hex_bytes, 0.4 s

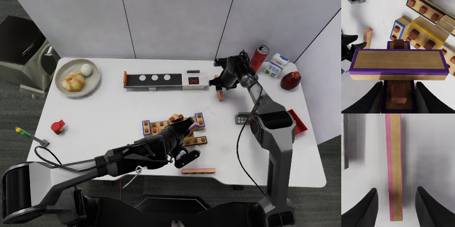R 220 802 494, -2 99 17, 99 0 12, 36. L 22 632 237, 30 78 55, -73 56 -39, 31. Camera 859, -1 91 42, 100 1 0

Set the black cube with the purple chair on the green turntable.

800800800800800800A507B6A1382660E778B13FFF
